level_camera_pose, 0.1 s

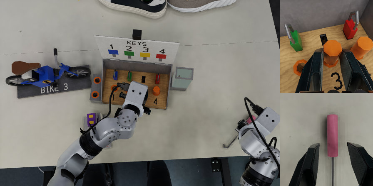R 340 792 107, 34 86 37, 73 1 -69, 39. L 7 770 225, 29 54 79, 94 1 -35, 20. Camera 835, 0 96 27, 100 0 0
R585698277534586537573501431039 L502692306529554579594501465020

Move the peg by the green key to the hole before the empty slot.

R585698277534586537573501431040 L502696306529555579594501465000
